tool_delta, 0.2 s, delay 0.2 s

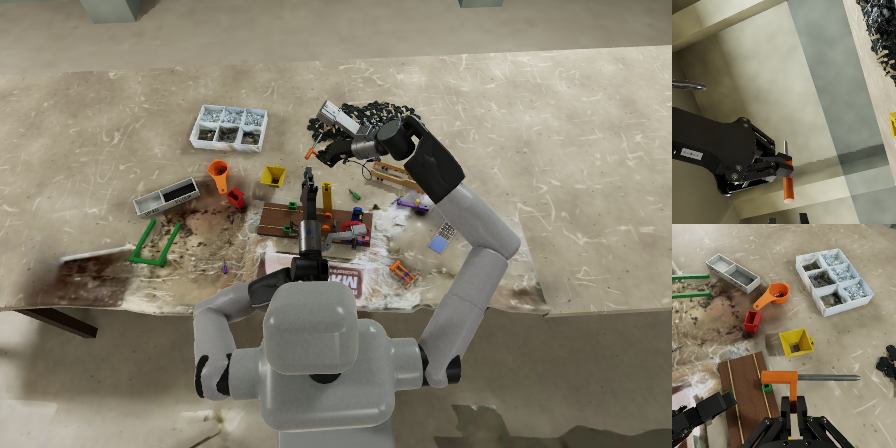R -51 846 678, -69 64 34, 43 -1 90, 6. L -84 848 616, -5 -19 98, -33 93 16, 21. Camera 1145, -1 88 48, 100 1 0

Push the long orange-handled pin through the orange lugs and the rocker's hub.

R500500500500500500494 L500502530501500500501
